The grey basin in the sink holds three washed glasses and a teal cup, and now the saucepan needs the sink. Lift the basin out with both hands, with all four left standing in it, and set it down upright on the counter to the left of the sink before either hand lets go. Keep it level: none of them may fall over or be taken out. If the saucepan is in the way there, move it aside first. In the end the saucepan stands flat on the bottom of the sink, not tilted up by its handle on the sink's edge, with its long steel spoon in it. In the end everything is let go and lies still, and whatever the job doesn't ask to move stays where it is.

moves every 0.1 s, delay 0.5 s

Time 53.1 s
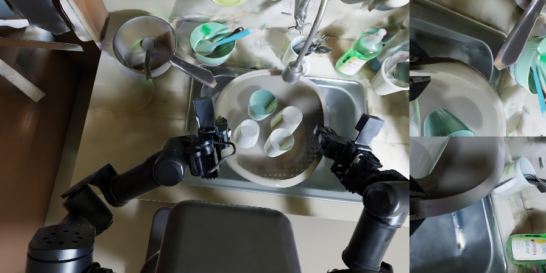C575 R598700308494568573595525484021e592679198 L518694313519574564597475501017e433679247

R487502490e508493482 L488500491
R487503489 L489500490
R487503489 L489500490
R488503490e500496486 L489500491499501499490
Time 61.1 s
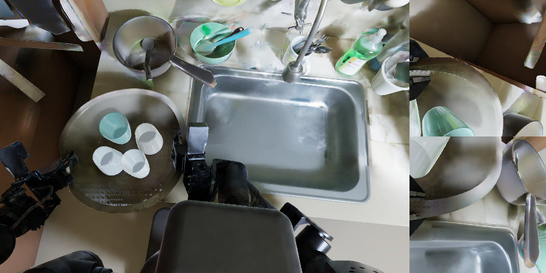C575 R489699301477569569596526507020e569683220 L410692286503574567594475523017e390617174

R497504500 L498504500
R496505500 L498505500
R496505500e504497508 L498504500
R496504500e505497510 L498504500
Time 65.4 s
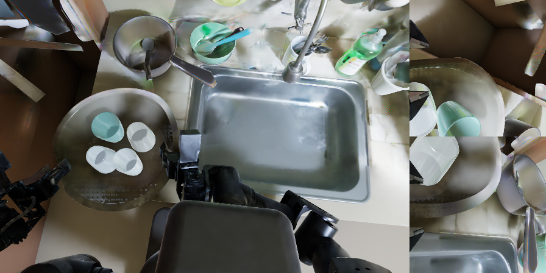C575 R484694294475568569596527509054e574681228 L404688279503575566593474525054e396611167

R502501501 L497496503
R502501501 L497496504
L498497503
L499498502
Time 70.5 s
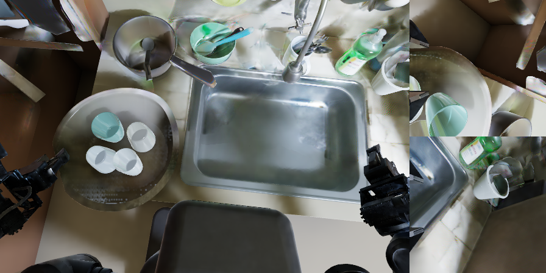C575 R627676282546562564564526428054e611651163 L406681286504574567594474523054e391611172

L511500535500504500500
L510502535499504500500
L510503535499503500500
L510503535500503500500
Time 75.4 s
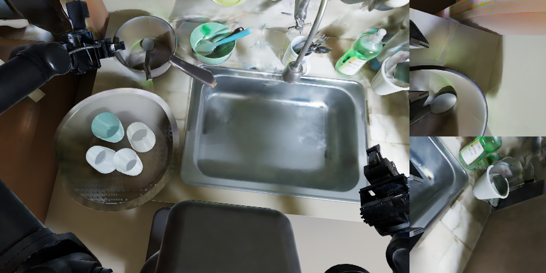C575 R627676282546562564564526428054e611651163 L433698381521577561597475498054e401615277

L502506504
L502505504
L501505504
L502505504
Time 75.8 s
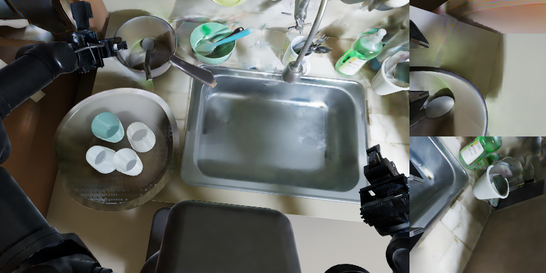C575 R627676282546562564564526428054e611651163 L434701384521577561597476498054e405617280

L501504503
L501501501
hold
hold
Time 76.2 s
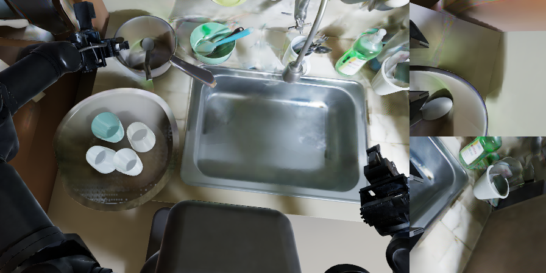C575 R627676282546562564564526428054e611651163 L435704386521577561597476498054e408619281

hold
hold
L500500501501500500460
L500500501501500500460
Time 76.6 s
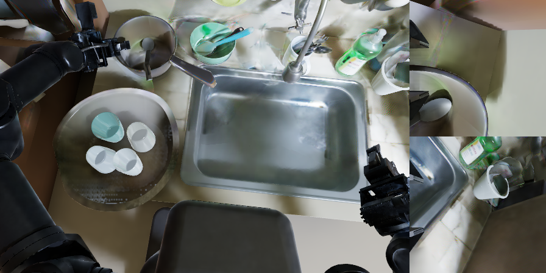C575 R627676282546562564564526428054e611651163 L435705387521577561597476498054e409620282

L500501500500500501460
L500501500500500501476
L500492500500501500489
L501482500500501500494
L501472502501500499494
L502463507502499499494
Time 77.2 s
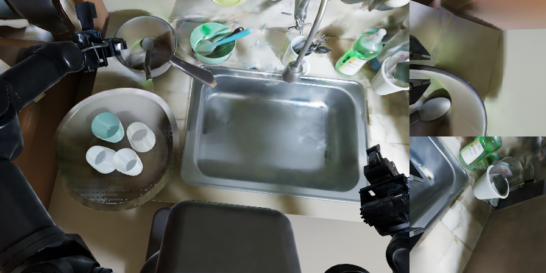C575 R627676282546562564564526428054e611651163 L435705387521576561597475498018e409620282

L502471508503499498494
L504481508503500498494
L503490505
L503491505
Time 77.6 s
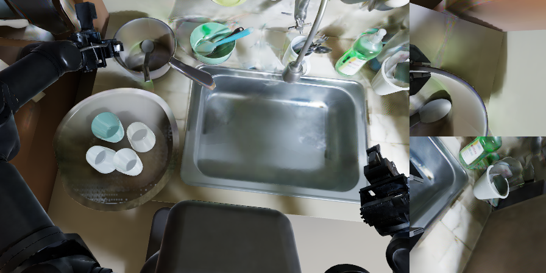C575 R627676282546562564564526428054e611651163 L434703385520578559597477497007e408618282

L503490506
L503491506
L502492505
L501495503
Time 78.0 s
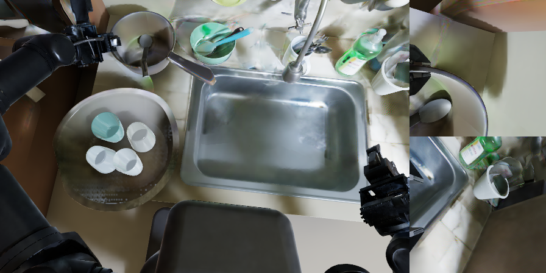C575 R627676282546562564564526428054e611651163 L434697385520578559597477498007e406615281

L501497502
hold
hold
hold
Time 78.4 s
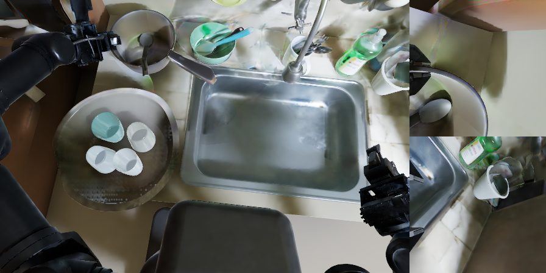C575 R627676282546562564564526428054e611651163 L435696386520577560597477498007e406615281

hold
L505485493
L509470486
L515456481
L518451478
L525455472
L529459469
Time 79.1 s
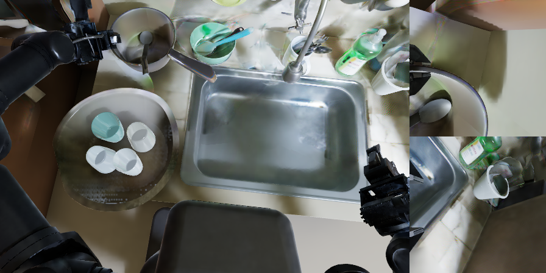C575 R627676282546562564564526428054e611651163 L435695386520577561597476498007e405614280

L530474470
L529484474
L527491475
L517495484
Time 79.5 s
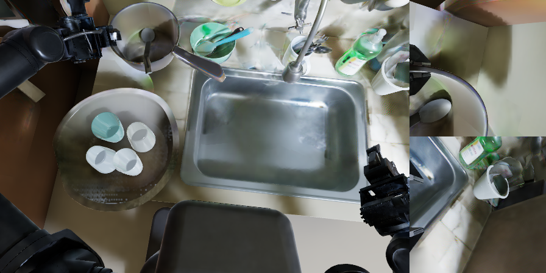C575 R627676282546562564564526428054e611651163 L441679378520577560597476499007e398608274

L517498485
L520500481
L530502474
L520503482
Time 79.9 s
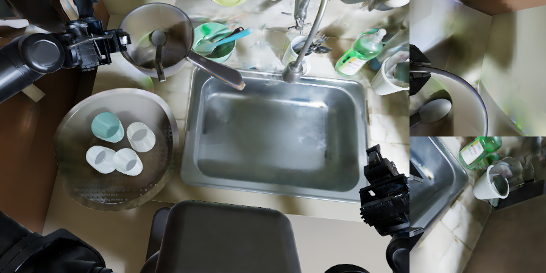C575 R627676282546562564564526428054e611651163 L452669366520577561597476498007e393606268

L518505483
L523505481
L532507475
L521506483
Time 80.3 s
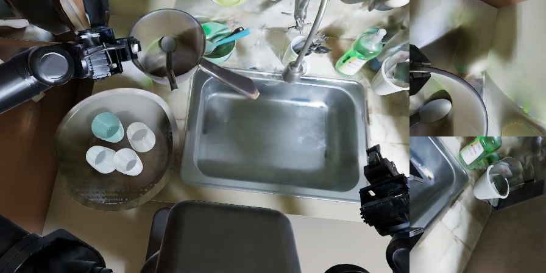C575 R627676282546562564564526428054e611651163 L460667359520576561597476498007e392606267

L519506484
L523507482
L533509476
L521508483
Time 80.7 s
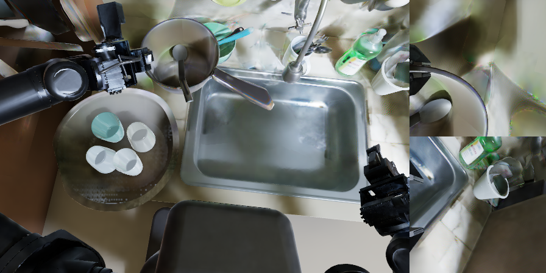C575 R627676282546562564564526428054e611651163 L469668352520576561597476498007e392607267

L519509485
L523511484
L533514477
L521512483e512501511
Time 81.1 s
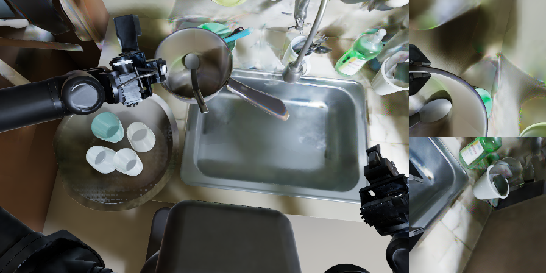C575 R627676282546562564564526428054e611651163 L478670346520576561597475499007e394608270

L518515487e513502511
L521518488
L529523483500502501494
L518518486
